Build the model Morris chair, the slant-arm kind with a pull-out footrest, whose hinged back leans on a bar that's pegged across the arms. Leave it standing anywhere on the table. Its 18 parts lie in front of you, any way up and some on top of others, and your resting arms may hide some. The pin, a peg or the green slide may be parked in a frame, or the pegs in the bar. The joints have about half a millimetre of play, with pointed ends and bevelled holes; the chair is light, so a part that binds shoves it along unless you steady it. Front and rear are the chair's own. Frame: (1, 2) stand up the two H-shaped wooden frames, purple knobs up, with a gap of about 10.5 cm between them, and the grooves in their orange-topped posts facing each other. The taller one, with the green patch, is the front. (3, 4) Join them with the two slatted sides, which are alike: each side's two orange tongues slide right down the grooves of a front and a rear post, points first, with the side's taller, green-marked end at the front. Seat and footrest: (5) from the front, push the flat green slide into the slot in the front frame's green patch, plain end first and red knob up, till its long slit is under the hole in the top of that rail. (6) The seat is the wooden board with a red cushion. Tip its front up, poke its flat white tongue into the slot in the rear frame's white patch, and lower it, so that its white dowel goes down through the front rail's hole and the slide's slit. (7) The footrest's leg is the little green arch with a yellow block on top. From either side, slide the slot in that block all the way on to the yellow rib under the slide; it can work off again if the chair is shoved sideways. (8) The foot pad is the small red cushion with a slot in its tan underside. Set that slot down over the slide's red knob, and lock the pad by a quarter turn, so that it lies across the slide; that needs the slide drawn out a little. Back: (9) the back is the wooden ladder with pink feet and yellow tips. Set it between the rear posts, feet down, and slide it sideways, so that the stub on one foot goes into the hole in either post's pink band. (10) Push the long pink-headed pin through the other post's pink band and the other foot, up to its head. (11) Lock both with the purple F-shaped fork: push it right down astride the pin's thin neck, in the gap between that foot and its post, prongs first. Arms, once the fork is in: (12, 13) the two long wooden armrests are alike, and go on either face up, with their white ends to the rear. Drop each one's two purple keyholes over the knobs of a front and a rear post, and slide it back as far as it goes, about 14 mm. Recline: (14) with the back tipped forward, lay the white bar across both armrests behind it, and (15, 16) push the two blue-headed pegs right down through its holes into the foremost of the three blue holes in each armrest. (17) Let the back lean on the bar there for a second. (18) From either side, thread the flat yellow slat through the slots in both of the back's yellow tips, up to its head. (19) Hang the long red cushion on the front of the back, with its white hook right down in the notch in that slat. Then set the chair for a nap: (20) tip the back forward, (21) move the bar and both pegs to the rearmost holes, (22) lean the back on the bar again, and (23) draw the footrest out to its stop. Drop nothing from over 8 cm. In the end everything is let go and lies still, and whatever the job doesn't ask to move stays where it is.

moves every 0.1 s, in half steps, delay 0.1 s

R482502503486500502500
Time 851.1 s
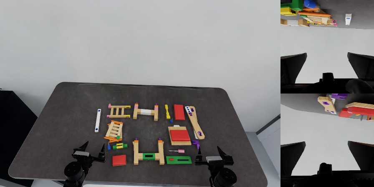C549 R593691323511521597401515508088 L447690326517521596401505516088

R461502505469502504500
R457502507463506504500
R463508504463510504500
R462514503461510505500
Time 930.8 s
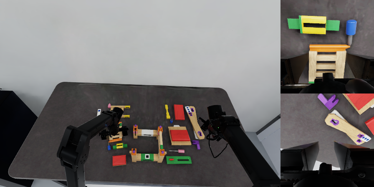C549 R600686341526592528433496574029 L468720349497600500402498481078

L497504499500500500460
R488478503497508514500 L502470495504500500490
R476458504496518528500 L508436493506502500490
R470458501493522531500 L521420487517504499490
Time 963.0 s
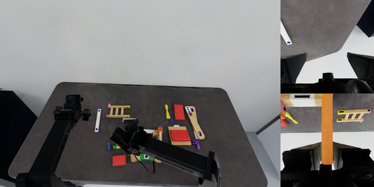C549 R497672342508562578400501509012 L412672362454572553412456483086

R499490498
R498494501499500498490
R498496501
hold
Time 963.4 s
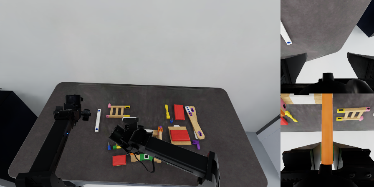C549 R497670342508562578400501509012 L412672362454572553412456483086

hold
hold
hold
hold
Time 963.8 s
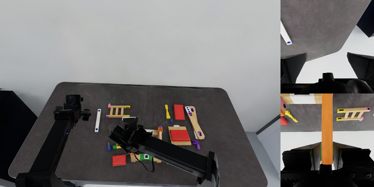C549 R497670342508562578400502509012 L412672362454572553412456483086

hold
R500504496507502501490
R503508492514502503490
R501510493512502504490
R497504499509502505490
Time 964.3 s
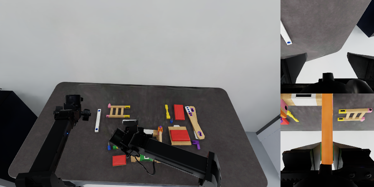C549 R498672341509559580401503510012 L412672362454572553412456483086

R498510501
R499514498
R499514498
R499512498
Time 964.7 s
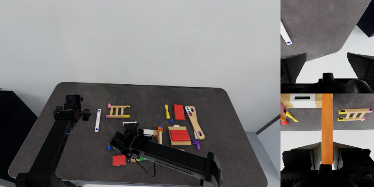C549 R498675341509557581401501510012 L412672362454572553412456483086

R499516498
R498526501497500499490
R495528498
R495536498493496499490
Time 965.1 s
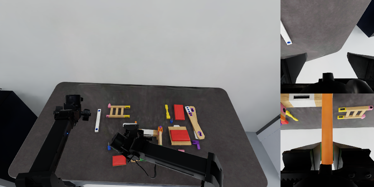C549 R498675341509555583401500511012 L412672362454572553412456483086

R495544498493496499490
R494544496493496499490
R496552495490498497490
R495560498488498498490
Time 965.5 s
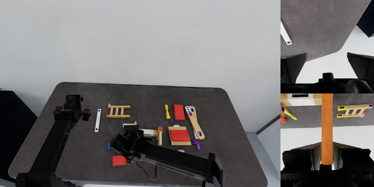C549 R497674341508553584401499510012 L412672362454572553412456483086

R500500500500500500490
R500500500
R502488499
R502494499
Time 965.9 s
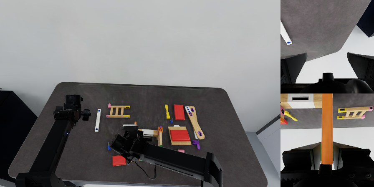C549 R497677341509554584401500510012 L412672362454572553412456483086

R502494499
R502494499
R501498497496500502490
R502502495492500501490
R498504494493500499490
R494508496
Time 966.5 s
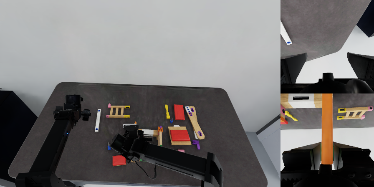C549 R497676341509555583401501510012 L412672362454572553412456483086

R496506500
R499502503
R501502502
R502504504
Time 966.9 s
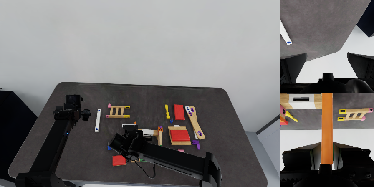C549 R497676341510556583401502511012 L412672362454572553412456483086

R503502501499498503490
R503500497500500504490
R505498496
R505498496
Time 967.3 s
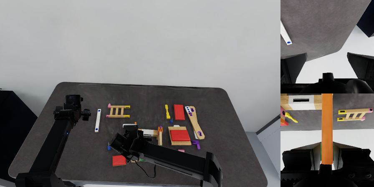C549 R497677341509556582401501511012 L412672362454572553412456483086

R505500496502500499490
R504502494501500497490
R504502494
R502502495
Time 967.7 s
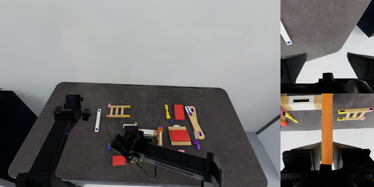C549 R498677341509555583401499511012 L412672362454572553412456483086

R502502499
R502504504
R498504505
R493504505
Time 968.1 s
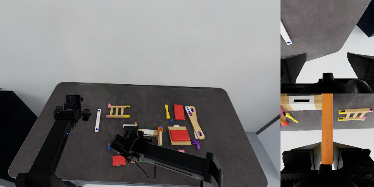C549 R497677341510555583401501511012 L412672362454572553412456483086

R495504504498498501490
R499502503
R499502503
R502502504
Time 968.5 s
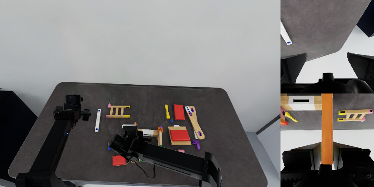C549 R497678341510555583401502510012 L412672362454572553412456483086

R503502501
R504502498500500504490
R506502498
R506502498
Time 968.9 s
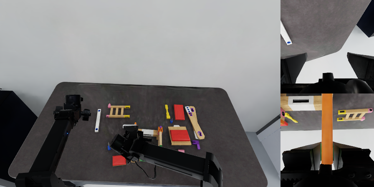C549 R497678341509555583401500510012 L412672362454572553412456483086

R504504498499500498490
R501506497
R502514499
R501520502
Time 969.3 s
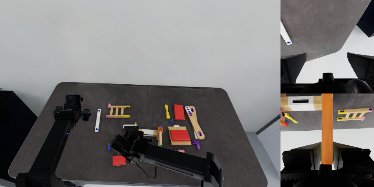C549 R497678341508555583401499511012 L412672362454572553412456483086

R500526500
R500532500
R500540500
R500546500494498496490
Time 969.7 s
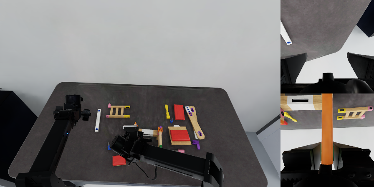C549 R497678341508553584401499511012 L412672362454572553412456483086

R500554500492498497490
R500500500500500500490
R500500500
hold
